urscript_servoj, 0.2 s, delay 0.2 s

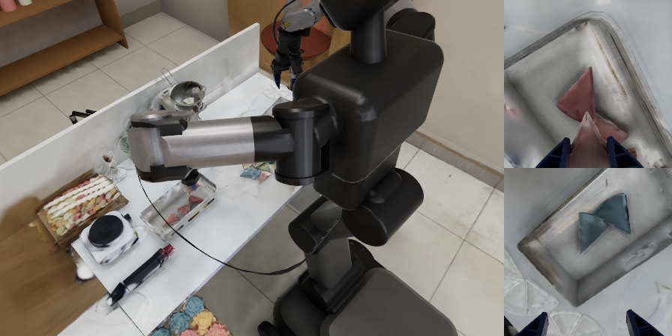R joints -83 -62 87 -79 85 -67 -29, 443 -269 164, 0 0 -100, 43 90 0, 50. L joints -73 73 -92 -100 -94 -57 -23, 340 287 105, -4 -2 -100, -93 37 3, 23. Camera -276 610 1011, 45 -44 -77, -70 -72 0
servoj([-1.4527, -1.0908, 1.5240, -1.3836, 1.4877, -1.1690, -0.5053]) # right
rq_move(129) # right
servoj([-1.2745, 1.2817, -1.6063, -1.7494, -1.6400, -0.9970, -0.3956]) # left
rq_move(197) # left

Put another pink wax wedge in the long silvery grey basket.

rq_move(131) # right
servoj([-1.2168, 1.4716, -1.6121, -1.6728, -1.5553, -0.9339, -0.5579]) # left
rq_move(206) # left
